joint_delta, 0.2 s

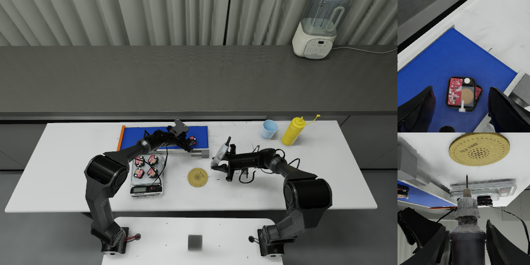R joints 5 91 -40 78 57 51, 267 -87 130, 15 84 -51, -98 18 0, 33. L joints -28 107 -66 -61 16 77, 413 33 101, 51 -51 -70, -74 -67 -6, 50. Camera -133 -25 933, 57 1 -82, 1 -100 0

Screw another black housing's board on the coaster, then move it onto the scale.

R500500500500500500475 L506501484418503587501
